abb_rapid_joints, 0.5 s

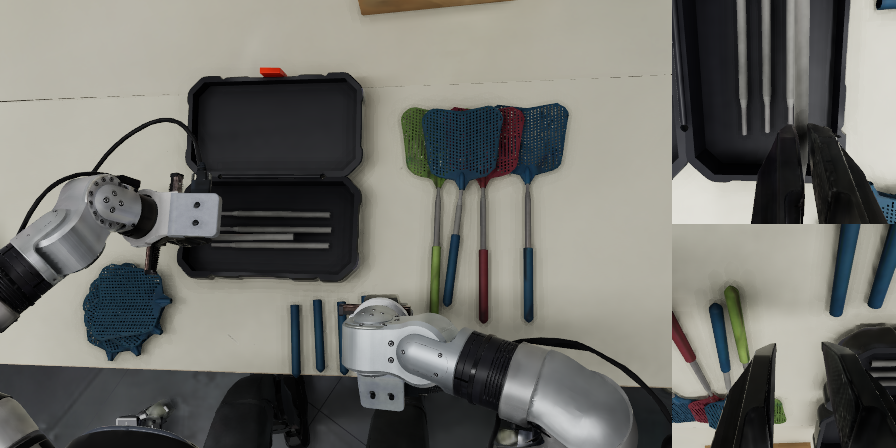R joints -77 -76 78 -41 -30 -13 70, 217 -126 79, 25 0 -97, 2 100 0, 26. L joints -103 61 -99 5 -48 28 -56, 311 106 98, -2 -34 -94, -100 2 1, 7. Camera 145 -201 864, 22 17 -96, 2 -98 -17
T_ROB_R: MoveAbsJ [-76.8,-76.2,77.6,-40.9,-30.3,-12.7,70.4], vmax, fine, tool0;
T_ROB_R: g_MoveTo 25.9;
T_ROB_L: MoveAbsJ [-102.6,61.2,-98.8,4.7,-47.7,28.2,-55.8], vmax, fine, tool0;
T_ROB_L: g_MoveTo 6.6;

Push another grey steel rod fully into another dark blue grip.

T_ROB_R: MoveAbsJ [-72.3,-64.1,81.8,-49.8,-39.5,2.4,79.6], vmax, fine, tool0;
T_ROB_R: g_MoveTo 26.5;
T_ROB_L: MoveAbsJ [-103.0,71.6,-92.5,0.2,-38.5,20.9,-55.2], vmax, fine, tool0;
T_ROB_L: g_MoveTo 0.0;
